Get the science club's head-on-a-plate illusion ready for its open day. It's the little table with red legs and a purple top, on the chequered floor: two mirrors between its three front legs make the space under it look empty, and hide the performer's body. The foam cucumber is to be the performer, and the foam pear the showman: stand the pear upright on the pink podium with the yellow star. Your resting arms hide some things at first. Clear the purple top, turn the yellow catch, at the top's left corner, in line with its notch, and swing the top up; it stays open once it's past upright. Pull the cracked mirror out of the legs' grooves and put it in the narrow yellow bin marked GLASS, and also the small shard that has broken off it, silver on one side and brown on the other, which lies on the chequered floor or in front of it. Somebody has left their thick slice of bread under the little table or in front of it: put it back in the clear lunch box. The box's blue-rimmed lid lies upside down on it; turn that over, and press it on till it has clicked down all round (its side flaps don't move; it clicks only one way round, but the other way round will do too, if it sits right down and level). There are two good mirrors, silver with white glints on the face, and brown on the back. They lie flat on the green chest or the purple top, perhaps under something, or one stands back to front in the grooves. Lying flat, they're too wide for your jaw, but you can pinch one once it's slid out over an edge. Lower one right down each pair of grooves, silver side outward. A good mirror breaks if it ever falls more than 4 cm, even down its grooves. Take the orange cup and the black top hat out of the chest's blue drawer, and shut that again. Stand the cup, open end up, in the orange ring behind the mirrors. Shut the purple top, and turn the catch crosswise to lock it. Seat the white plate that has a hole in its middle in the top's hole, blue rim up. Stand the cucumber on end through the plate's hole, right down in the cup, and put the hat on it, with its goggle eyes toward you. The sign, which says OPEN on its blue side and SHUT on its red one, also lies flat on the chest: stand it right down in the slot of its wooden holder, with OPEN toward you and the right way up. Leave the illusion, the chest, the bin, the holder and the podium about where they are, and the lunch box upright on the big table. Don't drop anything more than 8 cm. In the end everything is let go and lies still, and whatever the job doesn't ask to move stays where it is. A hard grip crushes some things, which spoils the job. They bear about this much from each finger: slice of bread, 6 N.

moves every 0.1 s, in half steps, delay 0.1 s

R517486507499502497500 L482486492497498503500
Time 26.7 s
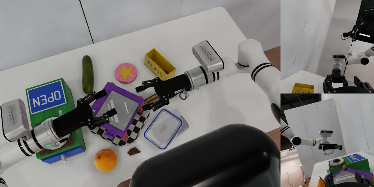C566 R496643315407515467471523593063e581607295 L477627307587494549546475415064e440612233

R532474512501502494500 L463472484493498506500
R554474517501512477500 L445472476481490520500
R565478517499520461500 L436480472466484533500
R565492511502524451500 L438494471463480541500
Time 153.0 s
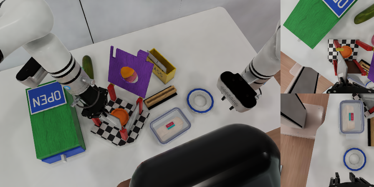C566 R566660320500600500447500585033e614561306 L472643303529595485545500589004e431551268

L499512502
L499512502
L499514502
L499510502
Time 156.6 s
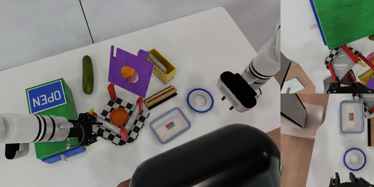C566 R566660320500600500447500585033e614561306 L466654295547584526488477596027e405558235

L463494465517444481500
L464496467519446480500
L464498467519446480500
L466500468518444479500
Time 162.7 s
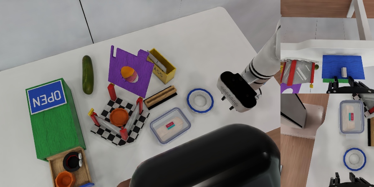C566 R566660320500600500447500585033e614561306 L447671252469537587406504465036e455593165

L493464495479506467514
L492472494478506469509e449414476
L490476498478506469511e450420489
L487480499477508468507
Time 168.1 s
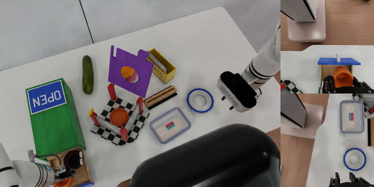C566 R566660320500600500447500585033e614561306 L440668264498600504407500463052e405561233

L587450557503508499490
L588454559500508500490
L578454566500506500490
L572450575500506500490
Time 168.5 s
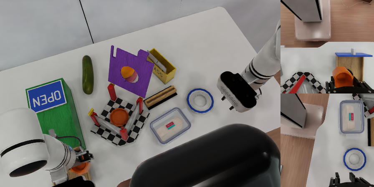C566 R566660320500600500447500585033e614561306 L455658274498600504406500465052e412560248

L560458582
L558466588500506500490
L549482593
L547496599
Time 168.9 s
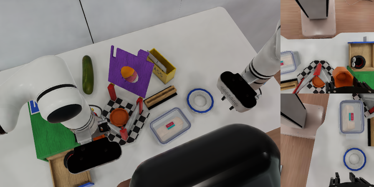C566 R566660320500600500447500585033e614561306 L467650292498600504406500467052e423557263

L543504597500502500490
L545504593
L538504573
L532502553500504500490
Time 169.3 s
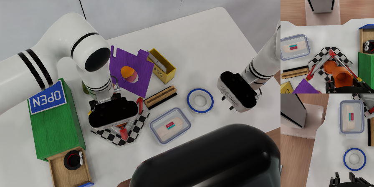C566 R566660320500600500447500585033e614561306 L474650312498600505405500468052e437559272

L518502523
L508500506
hold
hold
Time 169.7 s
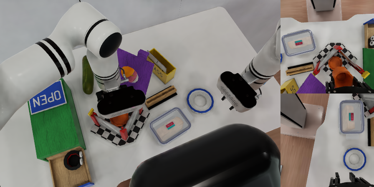C566 R566660320500600500447500585033e614561306 L477651317498600505405500470052e443560275

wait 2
L501518498
L501536498499500497490
L501562498
L500576500
L502584496
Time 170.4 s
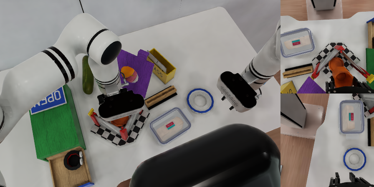C566 R566660320500600500447500585033e614561306 L477659317499600505405500470052e444565274

L502582496
L502566494
L504552495
L503542499
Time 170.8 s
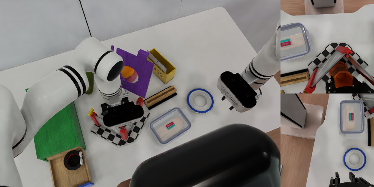C566 R566660320500600500447500585033e614561306 L477673316499600504405500470052e447573274

L501538498
L503522499
L501508498
hold
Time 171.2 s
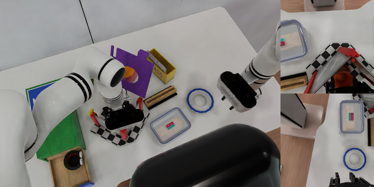C566 R566660320500600500447500585033e614561306 L477679316499600504405500470052e449577273

hold
L498502504
L498506504
L499506502
L500506500
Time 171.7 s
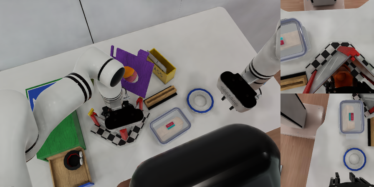C566 R566660320500600500447500585033e614561306 L477679317499600504405500470052e450577273

L500506500
L500508500
L500508500
L498506499
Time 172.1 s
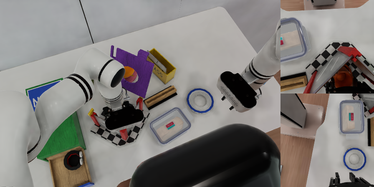C566 R566660320500600500447500585033e614561306 L477680317499600504405501470052e450578273

L500504500
hold
hold
hold
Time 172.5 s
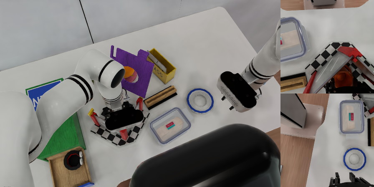C566 R566660320500600500447500585033e614561306 L477681317499600504405501470052e450578273

hold
L500500500500500500514
L500500500499500502509
L500500500499500502506
L501498498
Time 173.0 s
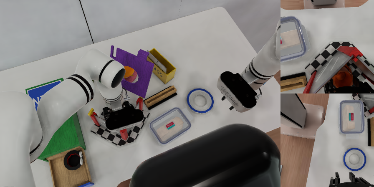C566 R566660320500600500447500585033e614561306 L477681317499600504405500469060e451578273

L499476497
L499454497
L497434503
L497426503
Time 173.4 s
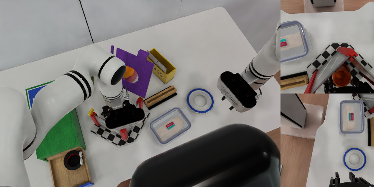C566 R566660320500600500447500585033e614561306 L477675316499600504405500470060e449575274

L497420503
L497420503503498499500
L501412494503488493493
L503404482504478486493
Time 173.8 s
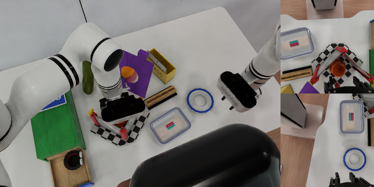C566 R566660320500600500447500585033e614561306 L478660316500600505405502468059e443566274

L508396475503466477488e428466469
L509394473504456471492e422474458
L512396497504454469495
L517394520506456472500
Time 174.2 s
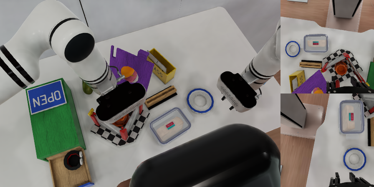C566 R566660320500600500447500585033e614561306 L482639312516598509419519445047e431559269

L526412555505458474500
L533432575504464476500
L539454591505468478500
L547466594504472480500
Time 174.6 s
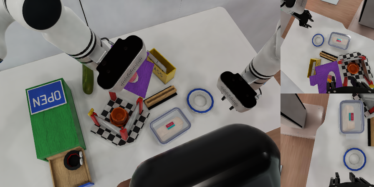C566 R566660320500600500447500585033e614561306 L487623324530593519443534425047e430554268

L539478576503478484500
L533482555501484487500
L517490527501492494500
L510496507
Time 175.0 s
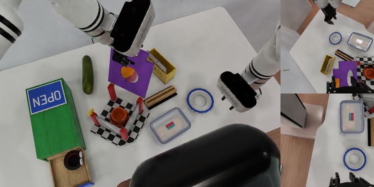C566 R566660320500600500447500585033e614561306 L493618338536590526458540418047e437554272

hold
hold
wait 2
L508518506
L516538513
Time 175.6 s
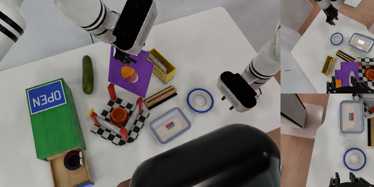C566 R566660320500600500447500585033e614561306 L494618339536589526459541418047e438555273

L522552516
L524556515
L511532496501500498500
L498508480503502497500
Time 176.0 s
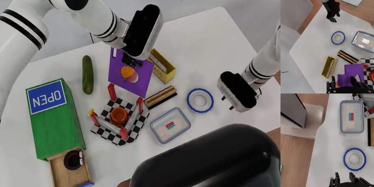C566 R566660320500600500447500585033e614561306 L498627341537589526459541419047e441559274

L479490467508500497500
L472486460511498496500
L463490449513500495500
L459494443513500495500
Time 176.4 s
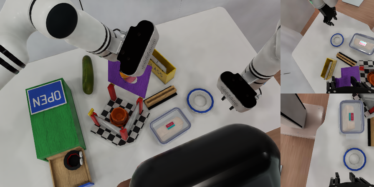C566 R566660320500600500447500585033e614561306 L496626334540586532460547422047e430561267

L456502440511498494500
L456508440511498496500e435530424
L455516442511498496500e441536418
L460522441511498494500
